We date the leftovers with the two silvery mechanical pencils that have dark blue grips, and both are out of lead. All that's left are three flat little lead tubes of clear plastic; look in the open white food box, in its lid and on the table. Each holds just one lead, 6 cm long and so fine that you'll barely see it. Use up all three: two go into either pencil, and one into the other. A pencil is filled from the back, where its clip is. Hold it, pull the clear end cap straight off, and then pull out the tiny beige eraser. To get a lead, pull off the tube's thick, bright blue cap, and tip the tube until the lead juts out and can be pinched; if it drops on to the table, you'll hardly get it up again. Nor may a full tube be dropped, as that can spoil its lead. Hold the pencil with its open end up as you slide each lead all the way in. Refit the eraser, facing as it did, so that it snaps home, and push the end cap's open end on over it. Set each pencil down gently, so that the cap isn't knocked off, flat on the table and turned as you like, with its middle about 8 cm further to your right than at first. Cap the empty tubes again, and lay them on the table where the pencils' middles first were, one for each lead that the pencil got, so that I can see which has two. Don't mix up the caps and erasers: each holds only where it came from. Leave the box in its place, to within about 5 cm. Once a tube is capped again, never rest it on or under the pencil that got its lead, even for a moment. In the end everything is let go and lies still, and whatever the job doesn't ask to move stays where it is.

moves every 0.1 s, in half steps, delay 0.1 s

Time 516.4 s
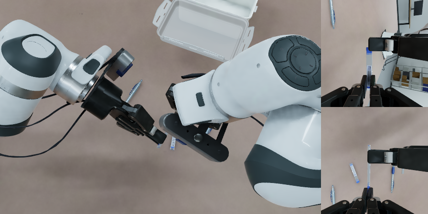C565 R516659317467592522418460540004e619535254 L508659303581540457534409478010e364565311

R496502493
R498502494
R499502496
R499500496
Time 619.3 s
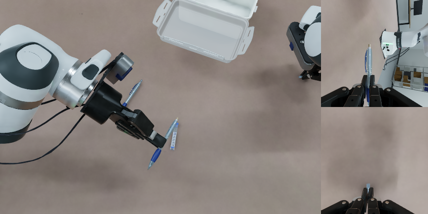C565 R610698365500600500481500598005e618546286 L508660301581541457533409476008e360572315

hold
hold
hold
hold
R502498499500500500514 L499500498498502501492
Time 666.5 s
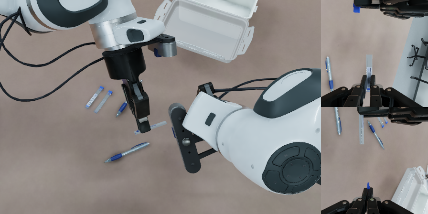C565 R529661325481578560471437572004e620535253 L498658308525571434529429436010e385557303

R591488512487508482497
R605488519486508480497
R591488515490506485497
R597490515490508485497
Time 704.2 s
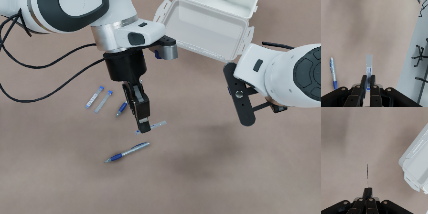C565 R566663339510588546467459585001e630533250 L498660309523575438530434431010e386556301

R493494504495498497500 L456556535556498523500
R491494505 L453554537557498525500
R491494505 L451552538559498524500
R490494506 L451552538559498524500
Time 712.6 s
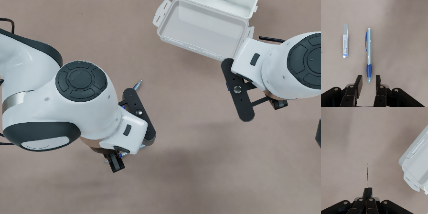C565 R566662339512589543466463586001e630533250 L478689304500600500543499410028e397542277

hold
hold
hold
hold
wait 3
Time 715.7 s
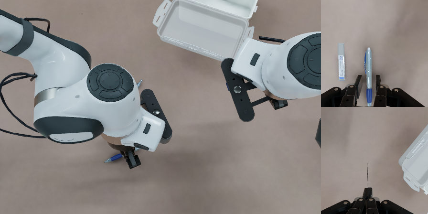C565 R566662339512589544466462586001e630533250 L486698308499600500542500409028e404551286

hold
hold
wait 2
L497500500500500500484
L497500500500500500484
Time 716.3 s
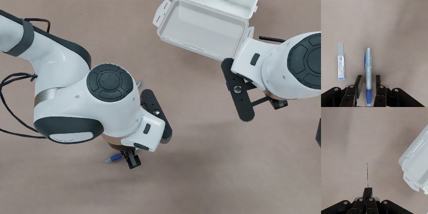C565 R566662339512589544466462586001e630533250 L486698308500600500542500409027e404551287

L497500500500500500479
L497498500500500500493
L499498498500500500494
hold
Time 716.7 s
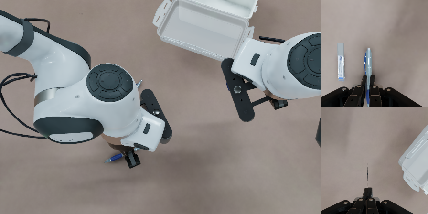C565 R566662339512589544466462586001e630533250 L486698308500600500542500409008e404551287

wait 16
L497474500
L497450500
L501422502499500496500
L500400506496504493500
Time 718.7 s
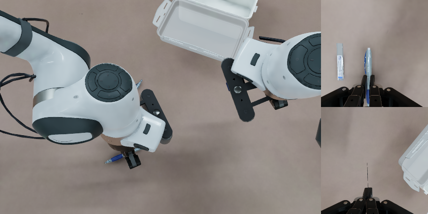C565 R566662339512589544466462586001e630533250 L487696307501600499542499409008e403549285

L496410508498506494500
L498428510494510484500
L506448508489512475500
R491490495506498495500 L518464506485516463500
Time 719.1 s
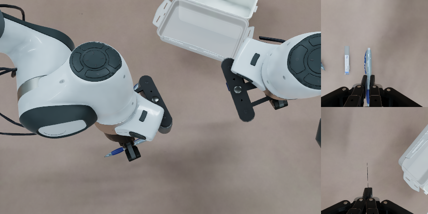C565 R566662339512589544466462586001e630533250 L488683308507600497540495409008e397544280

R480478488512494490500 L523474509482516457500
R464462478521490482500 L527478511483518454500
R449446470528488474500 L535480510481518453500
R436434468534486472500 L546480508479518450500
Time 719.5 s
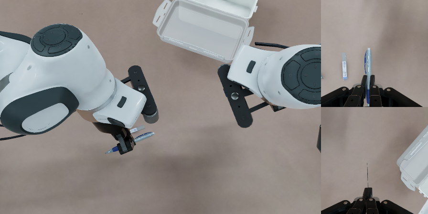C565 R564660338514586549461459582001e630533249 L489679308525596490531482406008e389543282

R427428470537484469500 L556478505475516448500
R426430471537484469500 L562476505472516445500
R427432472535484468500 L566472504472516442500
R424436472535484468500 L568468506471516441500
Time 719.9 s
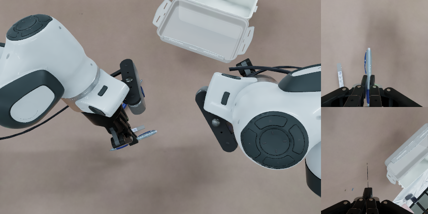C565 R556649333521572566447451570001e628533245 L492678309541589480518471406008e379548294

R422442472533484467500 L569464507473516439500
R415454470533486467500 L569460510473516439500
R409464469530486467500 L569456517474514438500
R401502466524490472500 L566456520474514441500
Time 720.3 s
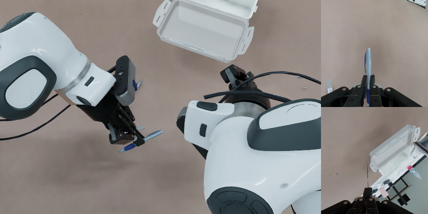C565 R548637328525553581434448554001e625534244 L496676308557575467502459409008e366562309

R399534467515494480500 L561458519475512445500
R405556470508496485500 L552462519479512453500
R418566477501500489500 L543468516483508464500
R431566483498502491500 L531472515489504475500
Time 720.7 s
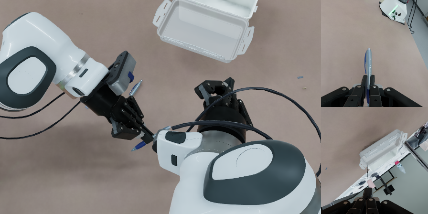C565 R538636323524542588427448545001e616536248 L502673308569558457487451414008e357580318

R443558485498504494500 L523478515494502484500
R452550486498502494500 L517480514497502490500
R457544484 L513484515498502491500
R463540484 L511486517499502493500
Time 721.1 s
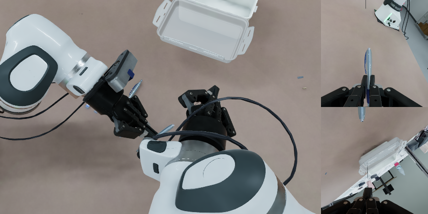C565 R532641323525541588426449545001e608539252 L504671308572553455484450415008e354586321

R465538483 L510490515499502493500
R466538484 L508494509498502494500
R466538484 L505496503
R469538485
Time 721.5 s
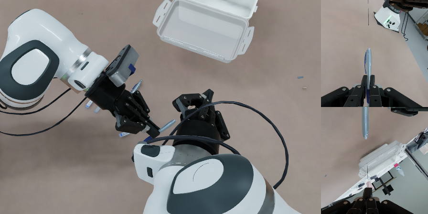C565 R530643322525541588426449544001e605540253 L505670310573551454482450415008e354587321

R473534486
R477532488
R480528488
R480526488
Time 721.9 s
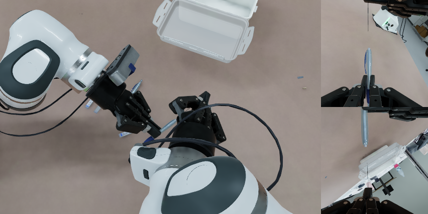C565 R529645321525541588426450544001e603541254 L506670310574549454481450416008e353590322

R481524490
R481524490 L497502500
R484526490 L496504501
R488524492 L496504501
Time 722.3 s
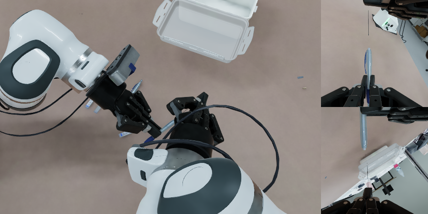C565 R527645321525541588426450545001e602541255 L506669310574549454481450416008e353590322

R496518495 L496504501
R500510497 L496504501
R503500500 L496504501
R504494499 L496504501
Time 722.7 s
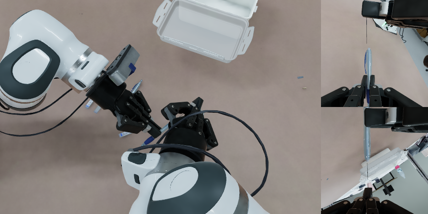C565 R525649320526541587425452545001e599543257 L506669310574549454481450416008e353590322

R504492499 L496504501
R507494499 L497504500
R507494499 L497504500
R507494499 L497504500
R507494499 L496504498
R507494499 L497504497
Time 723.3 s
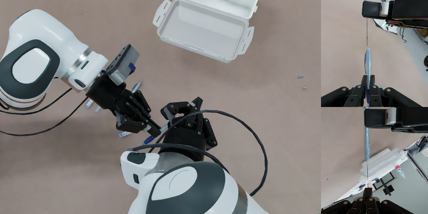C565 R525649320526541587425452546001e598544257 L506669310574550454481450416008e353590322

R507494499 L497504497
R507496499 L499502496
R509500498 L500502497
R509502498
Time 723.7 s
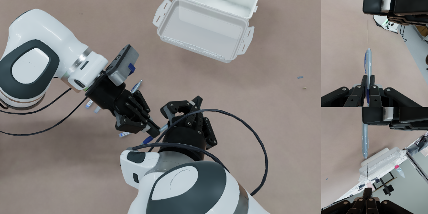C565 R525647320526541587426451545001e599543256 L505670310573550454481450415008e354589321

R509504498
R504504499
hold
hold
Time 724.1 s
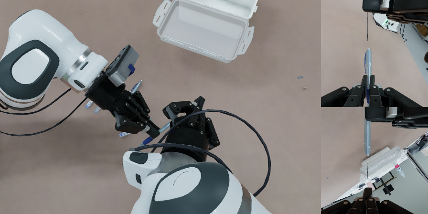C565 R526648320526541587425451545001e599543256 L505670310573550454481450415008e354589321

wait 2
R495504497498500501500
R492506496498502504500
R491506495
R488508495
R488506495
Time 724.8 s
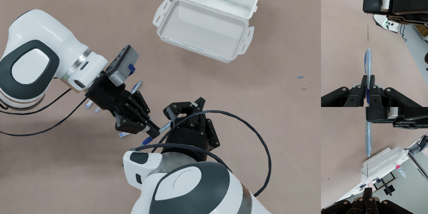C565 R526648320527542587426451546001e599543256 L505670310573550454481450416008e354589321

R488506495
R488506495
R487506497
R487506497
R489506499
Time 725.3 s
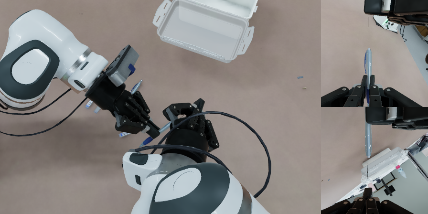C565 R526648319526542587426450546001e599543256 L505670310573550454481450416008e354589321

R492506499
R494508500
R494508500
R497506500
